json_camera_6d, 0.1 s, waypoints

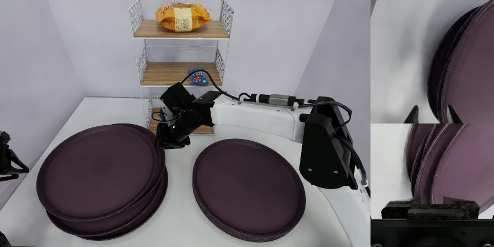R -80 74 620, -57 50 65, -79 -11 -60, 37. L -460 136 520, 22 47 86, 87 -49 5, 30. Camera 589, 1 -75 -66
{"right": {"position": [-0.080, 0.074, 0.620], "rotation": [0.229, 0.860, -0.457, -0.789, -0.111, -0.604], "gripper": 0.037}, "left": {"position": [-0.460, 0.136, 0.520], "rotation": [-0.446, -0.733, 0.514, 0.868, -0.493, 0.050], "gripper": 0.030}}

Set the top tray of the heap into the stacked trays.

{"right": {"position": [-0.099, 0.080, 0.640], "rotation": [0.148, 0.861, -0.487, -0.764, -0.213, -0.609], "gripper": 0.038}, "left": {"position": [-0.434, 0.145, 0.532], "rotation": [-0.416, -0.741, 0.527, 0.841, -0.534, -0.087], "gripper": 0.030}}
